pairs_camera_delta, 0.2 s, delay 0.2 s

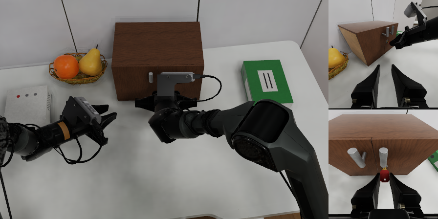R 5 -46 969, 1 -37 93, 100 0 -1, 23. L -151 8 918, 71 -32 62, 66 62 -43, 28. Camera 869, 0 -56 -83

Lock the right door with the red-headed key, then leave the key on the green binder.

R: position x=+0 y=-9 z=+5 rotation rx=+0.0 ry=-0.3 rz=+0.0 grip=-23 | L: position x=+0 y=+0 z=+0 rotation rx=+0.1 ry=+0.0 rz=+0.1 grip=+1
